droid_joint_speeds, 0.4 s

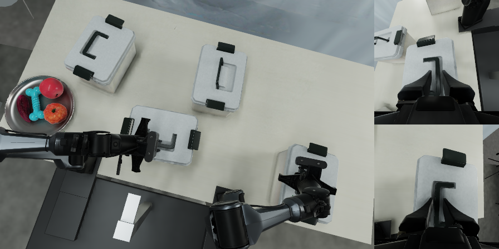R joints -89 66 -39 17 46 -77, 154 -470 156, 38 -24 -90, 2 -97 26, 22. L joints -75 59 -38 7 36 13, 105 27 179, 29 -55 -79, -96 -11 -27, 23. Camera 3 -49 981, 24 0 -97, 29 -95 7

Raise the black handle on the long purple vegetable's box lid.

[0.00, 0.00, 0.00, 0.00, 0.00, 0.00, 0.78, -0.01, 0.00, -0.02, 0.01, 0.02, -0.02, 0.78]
